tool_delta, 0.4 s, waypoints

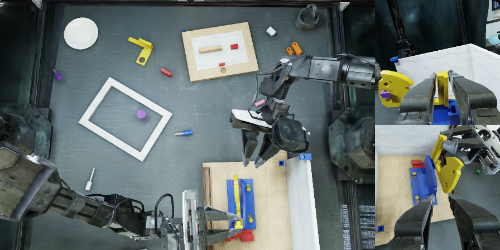R 139 685 59, -24 55 -80, -96 -23 13, 18. L 102 699 -70, 98 -22 2, 6 16 -99, 15. Camera 857, 0 98 20, 100 0 0

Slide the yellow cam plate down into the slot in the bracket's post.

R500501500500500500501 L497505496498499500493
